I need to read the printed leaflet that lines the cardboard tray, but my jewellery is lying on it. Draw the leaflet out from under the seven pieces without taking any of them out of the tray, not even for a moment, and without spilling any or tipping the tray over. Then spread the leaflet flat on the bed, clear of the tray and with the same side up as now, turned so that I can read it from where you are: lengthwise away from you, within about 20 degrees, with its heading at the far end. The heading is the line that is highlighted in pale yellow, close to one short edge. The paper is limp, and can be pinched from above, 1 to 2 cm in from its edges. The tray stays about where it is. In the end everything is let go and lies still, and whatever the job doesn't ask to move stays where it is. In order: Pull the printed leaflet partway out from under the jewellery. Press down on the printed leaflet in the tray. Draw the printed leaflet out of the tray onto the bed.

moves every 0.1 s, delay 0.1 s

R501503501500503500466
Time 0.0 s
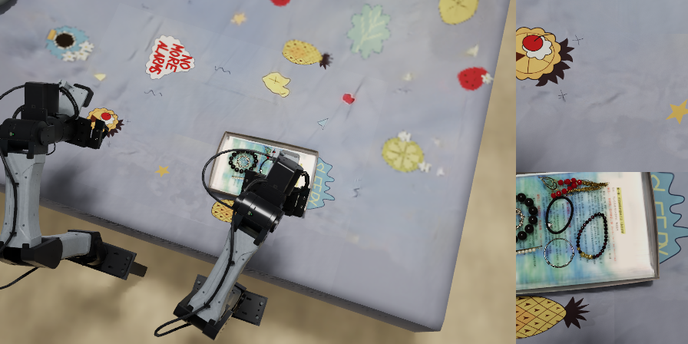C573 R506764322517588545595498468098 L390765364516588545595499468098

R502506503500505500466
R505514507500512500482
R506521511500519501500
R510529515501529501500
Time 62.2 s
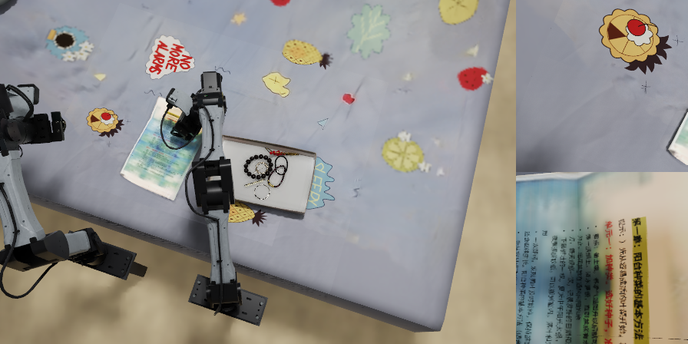C573 R434834393434574512537518591089 L363765364499588547600499506098

R510440506515501495500
R512426496515501496500
R515420485513501496500
R518419472510501496500
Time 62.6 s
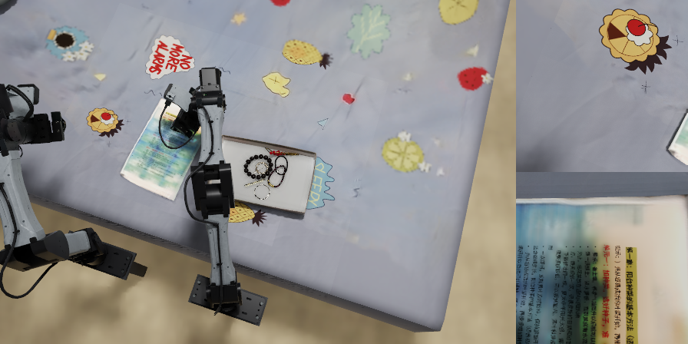C573 R435823393436575518537509592089 L363765364499588547600499506098

R520421464508501496500
R519428461506501496500
R518434460505501497500
R515450468504501497500
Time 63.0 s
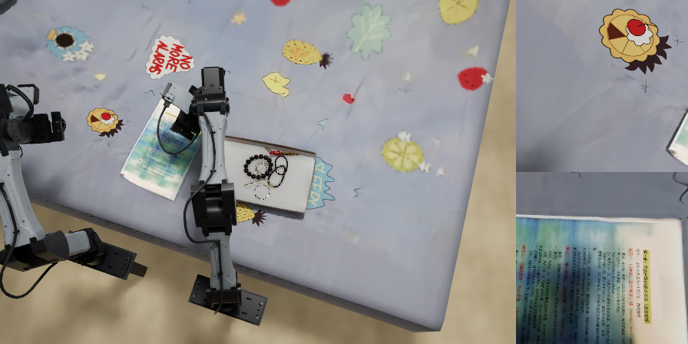C573 R440800384437574524537502593089 L363765364499588547600499506098

R512463474502501497500
R508478484501501497500
R506487490501501497500
R505488495503501498500
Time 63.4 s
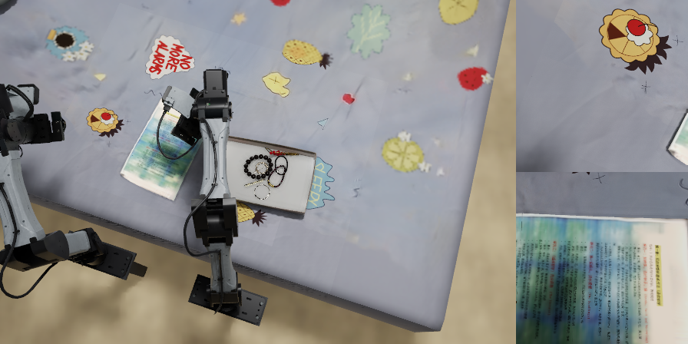C573 R442792377437574524537502593089 L363765364499588547600499506098

R505487497504501498500
R505487497504501498500
R505487497504501498500
R505487498504501498500
R504489498503501498500
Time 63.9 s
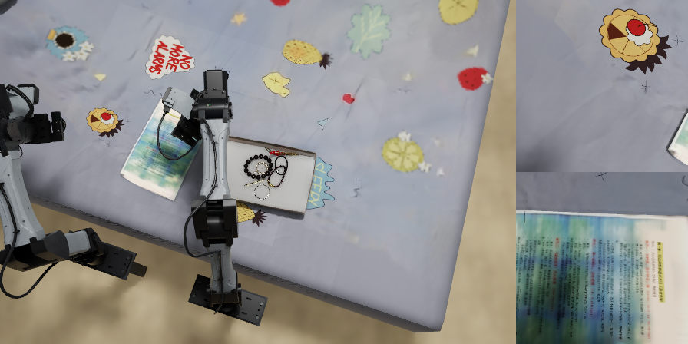C573 R442791376438575524537501593089 L363765364499588547600499506098

R502494499
hold
R500502501
R500502501
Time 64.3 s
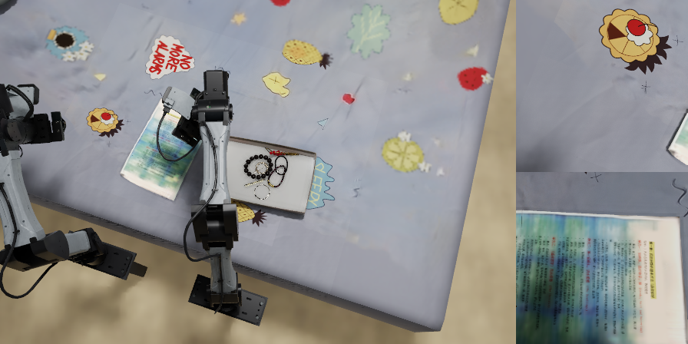C573 R443788376439575526538498593089 L363765364499588547600499506098

R499502501
R499502501
R499501501
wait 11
R500502501
R500502501
R500502501
R500502500
hold
hold
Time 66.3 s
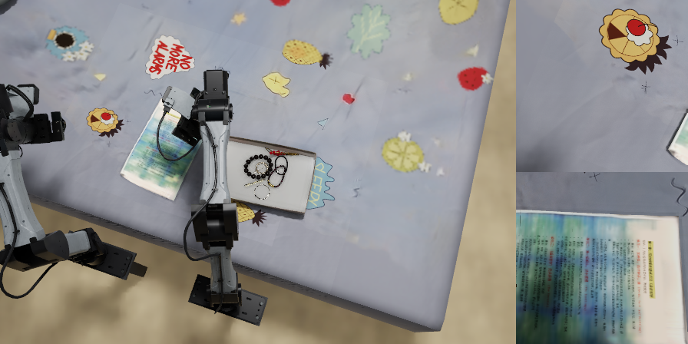C573 R443788376440575526538498593089 L363765364499588547600499506098

hold
hold
hold
hold
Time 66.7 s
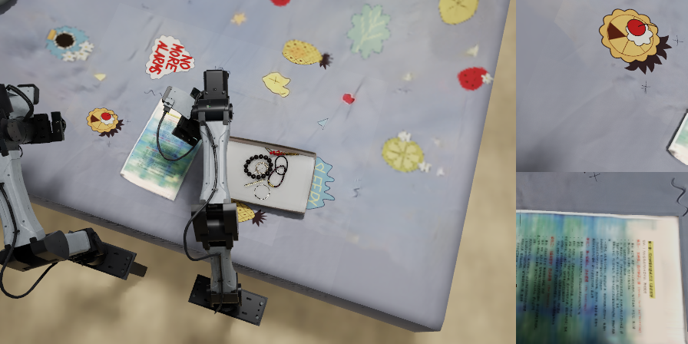C573 R443788376440575526538498593089 L363765364499588547600499506098

hold
hold
hold
hold
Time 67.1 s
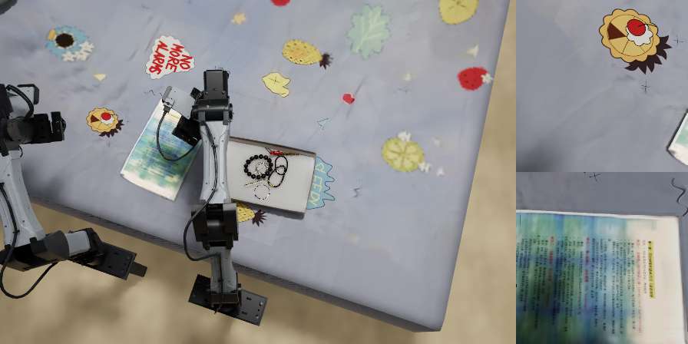C573 R443788376440575526538498593089 L363765364499588547600499506098

done
